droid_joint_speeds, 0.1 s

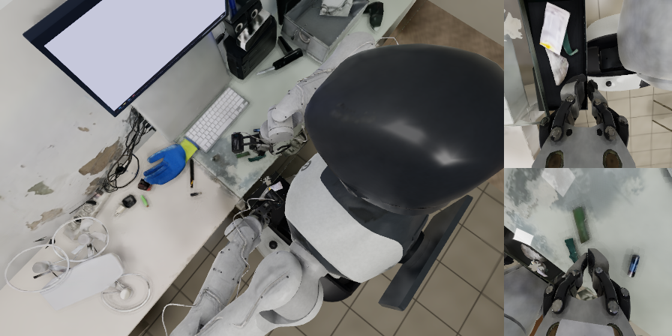R joints -9 -52 -8 -119 -11 39 60, 320 -35 34, 19 27 -94, 69 -72 -6, 0. L joints 48 -19 0 -135 65 -19 -32, 128 113 -23, -5 -54 -84, -99 10 -1, 2. Camera 147 190 983, 14 -16 -98, -76 -65 0

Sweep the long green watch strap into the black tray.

[-0.04, -0.05, -0.03, 0.00, -0.03, 0.06, -0.04, 1.00, 0.02, -0.09, 0.02, 0.01, 0.11, 0.03, 0.00, 1.00]
